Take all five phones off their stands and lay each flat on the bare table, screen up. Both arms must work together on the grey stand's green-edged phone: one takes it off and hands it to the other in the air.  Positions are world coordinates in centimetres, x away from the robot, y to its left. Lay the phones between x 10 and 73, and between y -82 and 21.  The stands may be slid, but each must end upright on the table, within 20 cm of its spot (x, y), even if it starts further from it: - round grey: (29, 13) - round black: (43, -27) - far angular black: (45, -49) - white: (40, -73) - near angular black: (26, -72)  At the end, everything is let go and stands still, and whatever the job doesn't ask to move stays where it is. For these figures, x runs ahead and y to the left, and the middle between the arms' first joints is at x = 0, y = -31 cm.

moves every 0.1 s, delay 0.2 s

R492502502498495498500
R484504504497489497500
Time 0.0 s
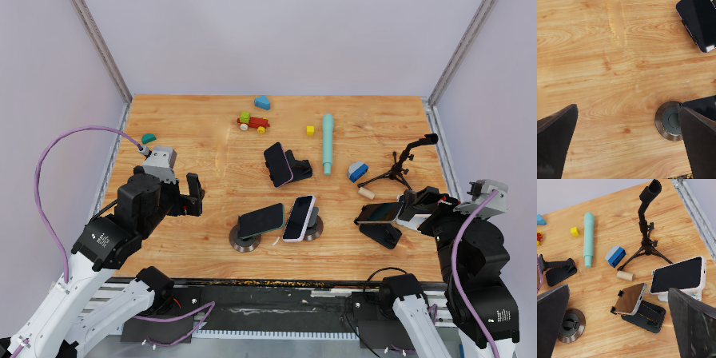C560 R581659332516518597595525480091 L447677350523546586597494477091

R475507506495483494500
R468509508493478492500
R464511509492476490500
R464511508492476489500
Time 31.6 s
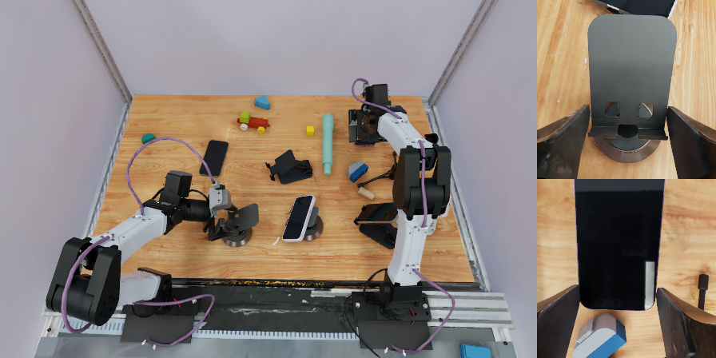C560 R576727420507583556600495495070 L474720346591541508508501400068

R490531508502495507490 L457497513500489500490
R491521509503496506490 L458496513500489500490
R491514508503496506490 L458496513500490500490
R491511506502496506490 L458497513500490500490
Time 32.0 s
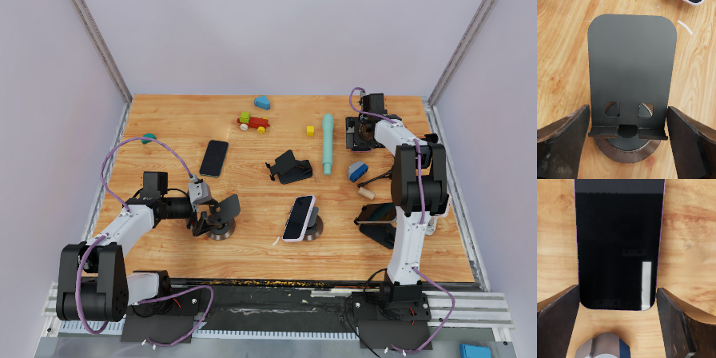C560 R575735421505583556600496496070 L461720352588541522523501403068

R491511505501496506490 L461496512500490500490
R491512503501496506490 L472496507500494499490
R491512503501496506490 L477496505501495500490
R492511502500496505490 L479496505501496500490
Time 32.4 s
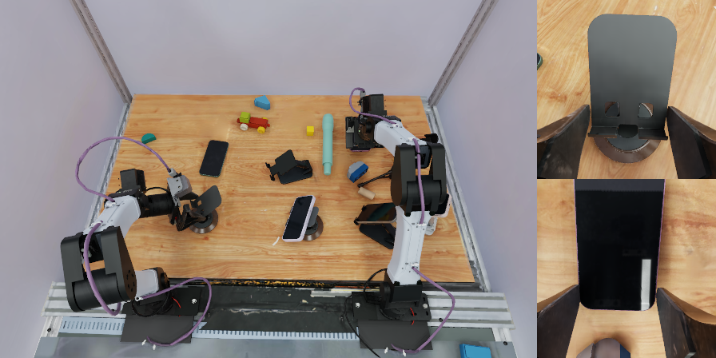C560 R575736422505582557600497496070 L448720358585541534536501407068

R494509501500497504490 L478496506501495500490
R496504501500498502490 L483496506501496500490
R498500501 L485496505501497500490
L487496504501497501490
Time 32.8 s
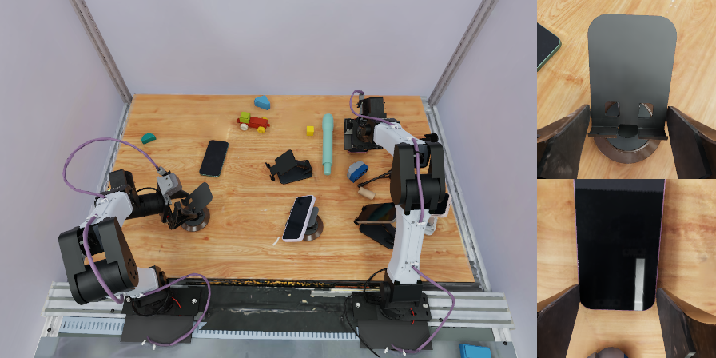C560 R573739422500582558600501498070 L442720360583541538542501409068

L486496505501497501490
L486496505500497501490
L488496505
R500499500500500500522 L488498504500497501490
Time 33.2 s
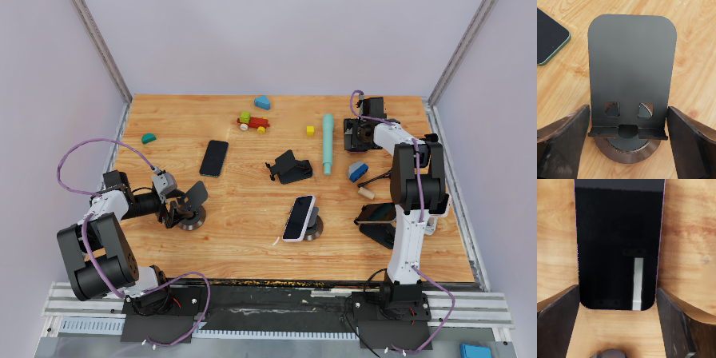C560 R573739423499582558600502499070 L439720361582541541544501410068

R500499500500500500522 L489500503
R500499500500500500520 L490501503
R500501497 L492501502
R500501497 L493500502
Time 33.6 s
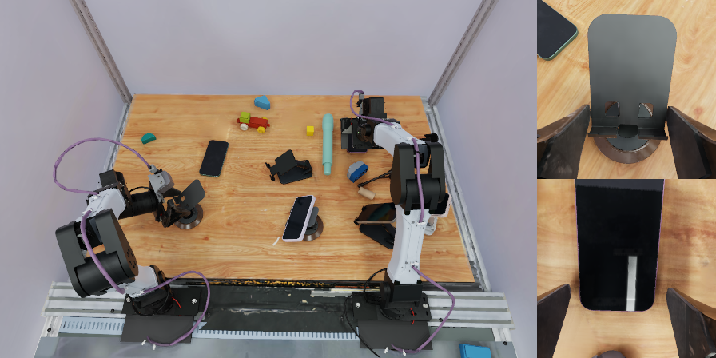C560 R573738423499581559600502499090 L437720362581541542546501411068

R500501497 L494500501
R500501497 L494501501
R500501497 L494501501
R500501497 L495501501
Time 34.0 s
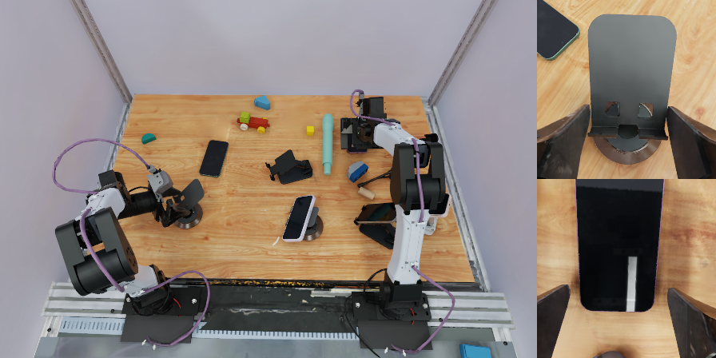C560 R573738423499581559600502499090 L437720362581540543546501411068

R500501497 L496501500
R500501497 L497501500
R500501497 L498500499500499501525
R500500498 L499500500500500501525
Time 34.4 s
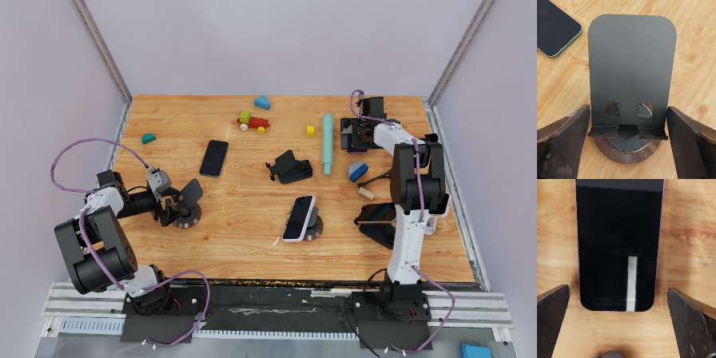C560 R573738423499581559600502499090 L436720362581540543547501412068

L500500500500500500522
L504496500
L505495500502501497500
L505495500502501497500
